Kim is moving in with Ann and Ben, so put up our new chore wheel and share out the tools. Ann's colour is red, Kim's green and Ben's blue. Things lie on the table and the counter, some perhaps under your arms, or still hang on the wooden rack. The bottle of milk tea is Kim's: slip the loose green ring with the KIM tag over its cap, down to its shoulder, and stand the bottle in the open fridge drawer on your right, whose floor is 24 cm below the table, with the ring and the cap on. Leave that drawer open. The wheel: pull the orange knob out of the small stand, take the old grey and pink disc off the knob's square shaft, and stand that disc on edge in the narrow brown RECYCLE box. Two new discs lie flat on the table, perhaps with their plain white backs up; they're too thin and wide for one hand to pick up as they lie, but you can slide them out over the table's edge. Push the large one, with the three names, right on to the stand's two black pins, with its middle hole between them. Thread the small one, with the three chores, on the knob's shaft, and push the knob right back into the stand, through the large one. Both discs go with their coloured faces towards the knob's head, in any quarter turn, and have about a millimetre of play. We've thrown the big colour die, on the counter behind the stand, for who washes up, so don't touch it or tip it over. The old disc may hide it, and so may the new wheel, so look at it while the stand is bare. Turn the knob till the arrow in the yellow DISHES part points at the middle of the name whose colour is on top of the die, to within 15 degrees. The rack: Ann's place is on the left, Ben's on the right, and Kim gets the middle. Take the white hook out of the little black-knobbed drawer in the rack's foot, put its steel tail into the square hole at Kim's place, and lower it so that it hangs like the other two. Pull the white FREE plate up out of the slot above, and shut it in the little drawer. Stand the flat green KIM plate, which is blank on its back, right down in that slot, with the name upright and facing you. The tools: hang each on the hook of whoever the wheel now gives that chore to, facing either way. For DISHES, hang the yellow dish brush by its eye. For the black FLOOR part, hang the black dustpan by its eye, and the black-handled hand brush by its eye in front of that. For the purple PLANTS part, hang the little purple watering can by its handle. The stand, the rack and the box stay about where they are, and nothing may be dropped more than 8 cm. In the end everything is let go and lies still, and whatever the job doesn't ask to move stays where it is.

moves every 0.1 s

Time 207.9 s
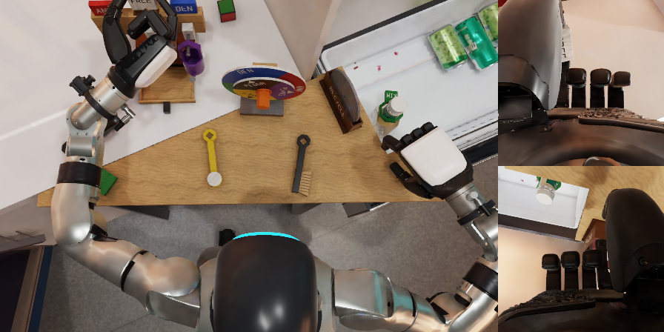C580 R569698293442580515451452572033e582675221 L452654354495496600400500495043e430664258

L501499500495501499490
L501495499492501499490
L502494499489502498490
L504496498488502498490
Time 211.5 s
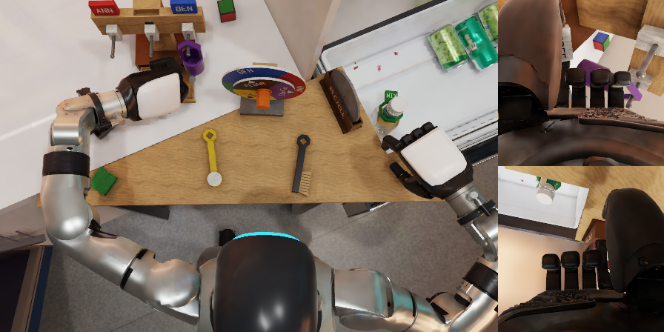C580 R569698293442580515451452572033e582675221 L453700338503582558400498509043e432654260

L497512505499497500490
L498512505499497500490
L498511505499497500490
L498509503498497500490
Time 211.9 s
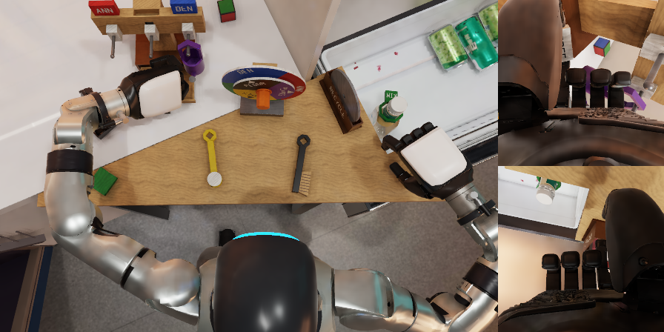C580 R569698293442580515451452572033e582675221 L452702339502582558400498506043e432656261

L499506501
L499505500
L499504500
L499504500
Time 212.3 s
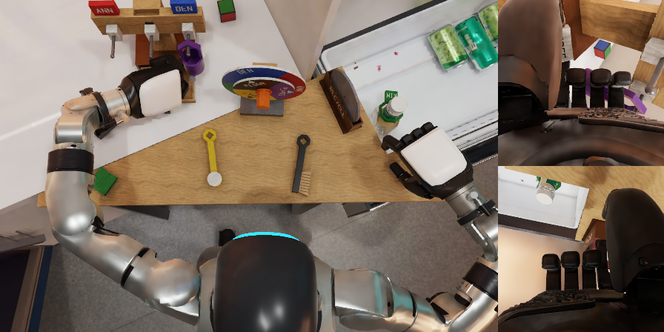C580 R569698293442580515451452572033e582675221 L452703340501582557400498505043e432656261

L500504499
L500504499
L500503499
L499503499
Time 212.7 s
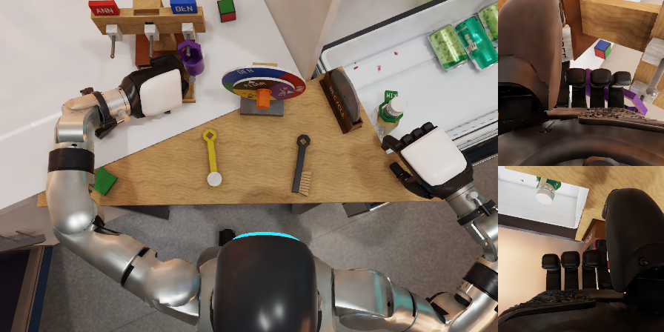C580 R569698293442580515451452572033e582675221 L452703340501582557400498505043e433656262

L499502499
hold
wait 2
L501506500501500499490
L501509500
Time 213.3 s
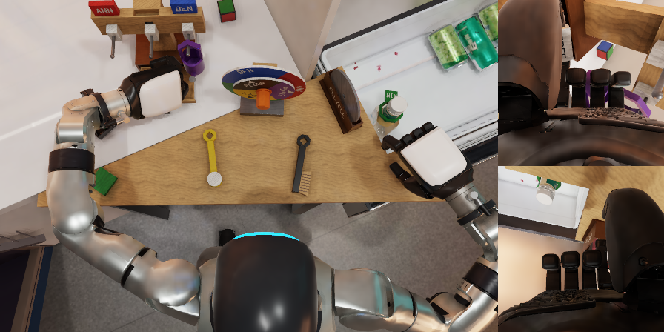C580 R569698293442580515451452572033e582675221 L452705339501583556400498505043e433657262

L502507501
L503503503
L503505502
L501504502
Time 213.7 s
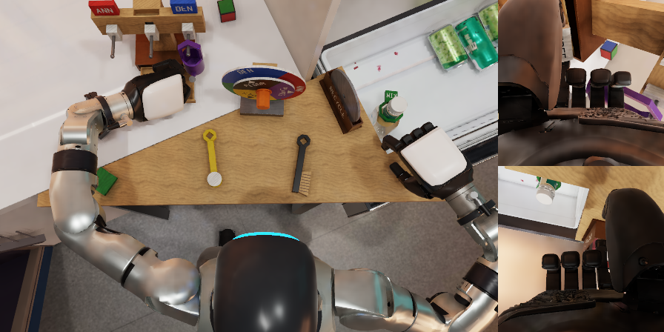C580 R569698293442580515451452572034e582675221 L452708339502582557400499505043e433658262

L500504502
L500505502
L500505501
L500502501
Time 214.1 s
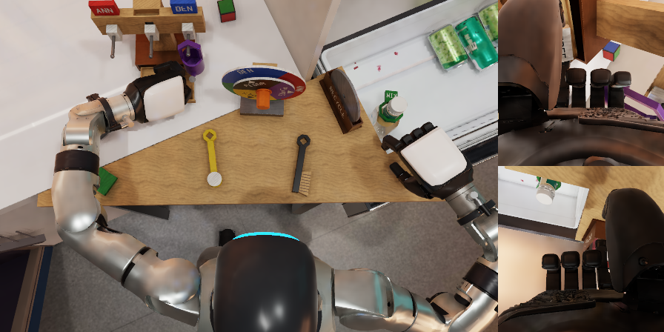C580 R569698293442580515451452572034e582675221 L452710339502582557400499505043e433659262

hold
hold
hold
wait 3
L499499501500499500523
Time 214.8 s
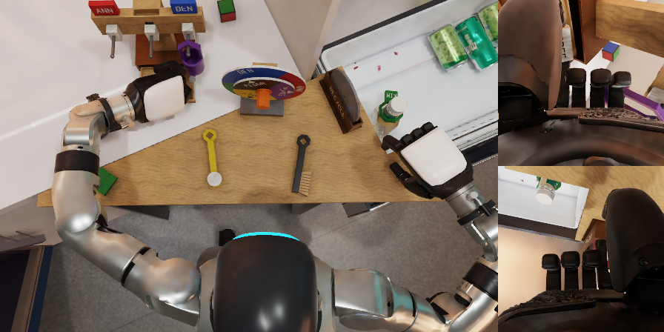C580 R569698293442580515451452572034e582675221 L452710340502582557400499505043e433659262

L499499500500499500523
L499499500500499500512
L500500500500500500505
hold
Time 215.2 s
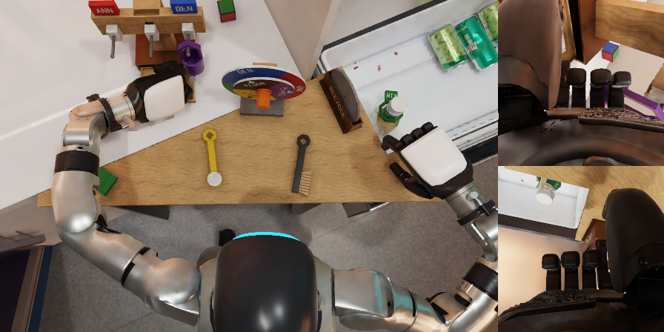C580 R569698293442580515451452572034e582675221 L452709340502582558400499504052e432659261

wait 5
L501491489
L501483478
L505481475499495499500
L513484479499491496500
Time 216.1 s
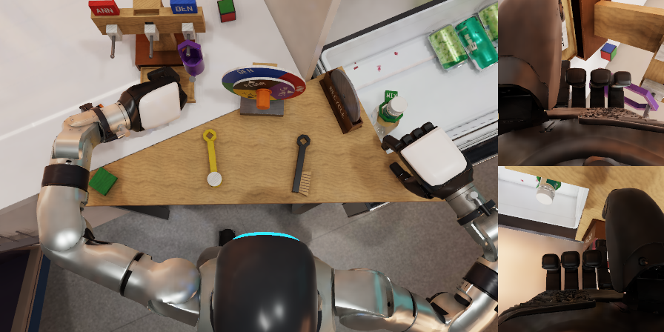C580 R569698293442580515451452572034e582675221 L451705334497582557400497500052e429655255

L515491486498487495500
L514494491499485495500
L512495496499484495500
L510494497500483495500
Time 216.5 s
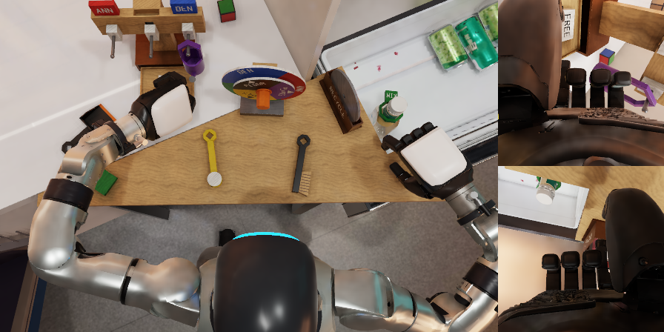C580 R569698293442580515451452572034e582675221 L454705329491584554402501482052e427653249

L508495497499483495500
L508495497500483495500
L506496496499483495500
L505496495500482495500
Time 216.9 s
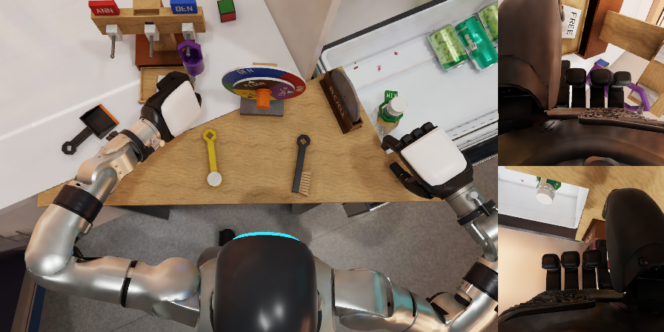C580 R569698293442580515451452572034e582675221 L456705328486585550406505465052e426652247

L503495494500482495506
L503495493500483494506
L503495493500483494506
L502496493500483494505
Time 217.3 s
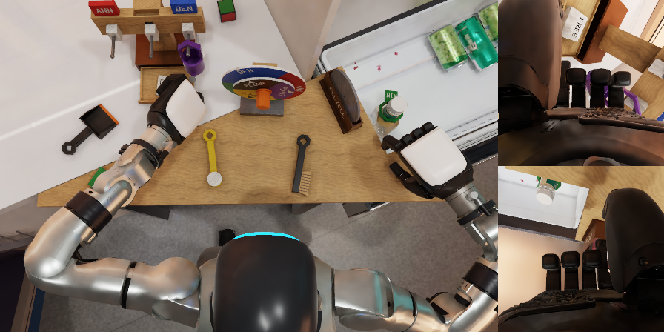C580 R569698293442580515451452572034e582675221 L457704324481587545418510444054e426653246

L502496492500483494506
L502496490500483493506
L502496488500482492508
L501495487500481491507
